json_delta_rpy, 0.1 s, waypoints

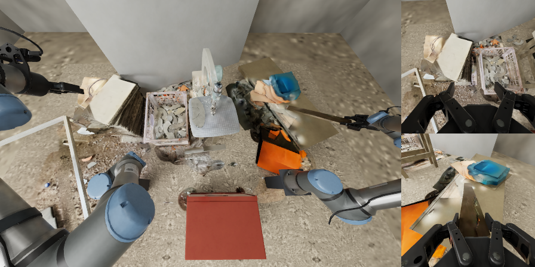R 410 -991 378, 59 49 -64, 69 -72 7, 62. L 374 614 733, 51 3 -86, 1 -100 -2, 87. Camera -4 80 1154, 39 -2 -92, -2 -100 1

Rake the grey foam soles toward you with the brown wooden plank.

{"right": {"position": {"x": 15.7, "y": 46.1, "z": 94.6}, "rotation": {"roll": -0.1, "pitch": -0.3, "yaw": 0.1}, "grip": 0.24}}
